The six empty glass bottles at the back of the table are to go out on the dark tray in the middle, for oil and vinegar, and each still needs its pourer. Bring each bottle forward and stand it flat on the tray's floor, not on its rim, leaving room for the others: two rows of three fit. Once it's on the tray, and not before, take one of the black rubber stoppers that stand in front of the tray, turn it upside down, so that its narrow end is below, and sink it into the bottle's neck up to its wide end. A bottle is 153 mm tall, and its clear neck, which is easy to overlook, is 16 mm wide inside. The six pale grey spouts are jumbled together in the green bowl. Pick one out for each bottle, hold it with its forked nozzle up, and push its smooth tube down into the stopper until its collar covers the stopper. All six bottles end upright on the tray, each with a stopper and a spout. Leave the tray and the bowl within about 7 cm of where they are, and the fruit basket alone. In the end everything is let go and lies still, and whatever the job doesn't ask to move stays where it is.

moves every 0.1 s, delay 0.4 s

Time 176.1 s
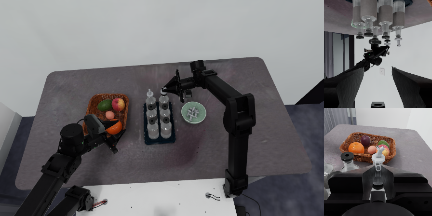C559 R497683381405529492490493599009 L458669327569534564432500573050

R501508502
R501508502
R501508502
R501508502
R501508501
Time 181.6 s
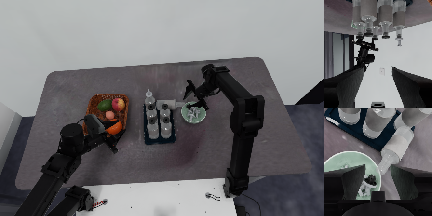C559 R528704374444582494448470580043 L458669327569534564432500573050

R499496501505487501500
R497495503504488503500
R496495504504489503500
R496496502503489503500
R494494503503492505500
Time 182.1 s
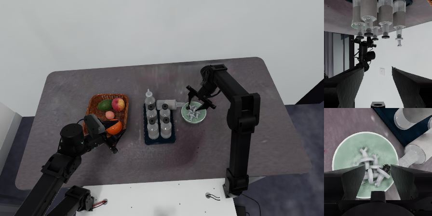C559 R536711371462591483422479559043 L458669327569534564432500573050

R492494504503492506500
R492494504503493505500
R492494504503493505500
R492495504503493505500
R490494505503495506500
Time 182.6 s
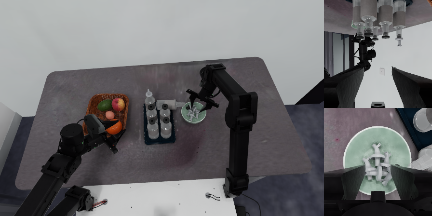C559 R541713370472593477412484545043 L458669327569534564432500573050

R488492505503498507500
R486490506503500508500
R485490506503501509500
R485490507503501509500
R485491507503501509500
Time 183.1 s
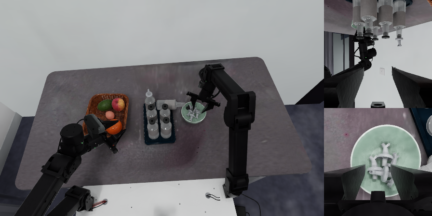C559 R543715369479594474407489535043 L458669327569534564432500573050

R487493505503501507500
R491495503502501505500
R495496502502500503500
R498498501
hold
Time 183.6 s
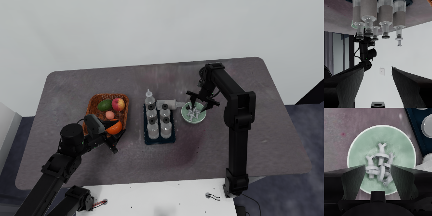C559 R542714370475594475407485534043 L458669327569534564432500573050

hold
hold
R500500501499506498475
R499500503498512496475
R499501504496518494485
R499501505496520493500
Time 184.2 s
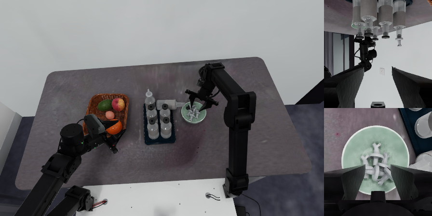C559 R540713370472593477408481534043 L458669327569534564432500573050

R500502506497522493500
R500503506497522493500
R500502505496522493500
R500501505496522493500
R501501506497523493500
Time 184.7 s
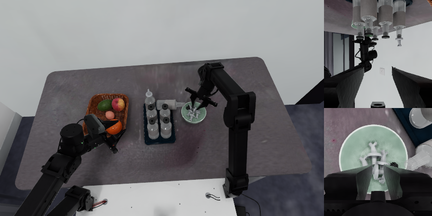C559 R539713372473594479416488553019 L458669327569534564432500573050

R501502506497523493500
R501502506497523493500
R501502505497523493500
R501502505498523494500
R501502505498523494500
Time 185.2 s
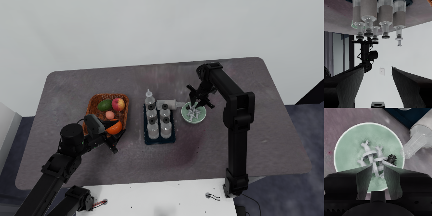C559 R538713374475595483437497578019 L458669327569534564432500573050

R501502505498523494500
R501502504497523494500
R501503504497523494500
R501503504498523494500
R501504504498523495500
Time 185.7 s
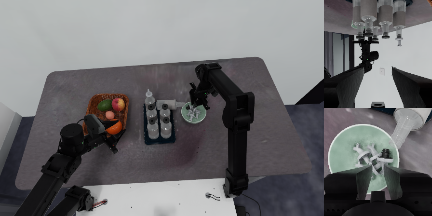C559 R538714376477597488467504594019 L458669327569534564432500573050

R501504503498523495500
R502505502498524495500
R501505502499523496500
R501508501499518497500
R501510501499513497500
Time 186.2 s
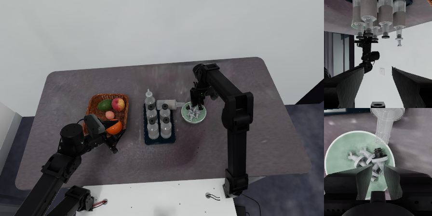C559 R537715378480598492500508600019 L458669327569534564432500573050

R501510500499509497500
R501510499499505498500
R501510499499502498500
R501510500
R501512499
